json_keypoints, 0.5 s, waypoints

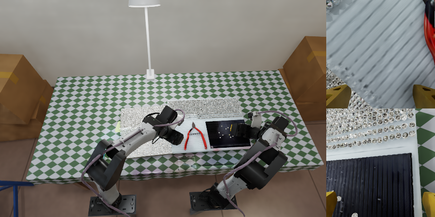R 317 -406 91, 63 31 -71, 5 -93 -36, 90. L 292 -62 89, 18 -42 -89, -65 -73 21, 64. Camera -103 10 981, 53 -3 -85, -4 -100 0
{"right": {"points": [240.6, -442.8, 175.9, 313.8, -354.3, 110.6, 319.8, -457.3, 71.2]}, "left": {"points": [269.9, -11.4, 195.7, 264.6, -92.8, 98.3, 319.2, -31.9, 80.4]}}

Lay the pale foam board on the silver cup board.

{"right": {"points": [241.9, -363.8, 184.6, 309.4, -260.5, 138.4, 327.8, -353.7, 85.2]}, "left": {"points": [257.8, 27.5, 206.9, 241.2, -63.9, 120.3, 302.5, -13.8, 95.5]}}
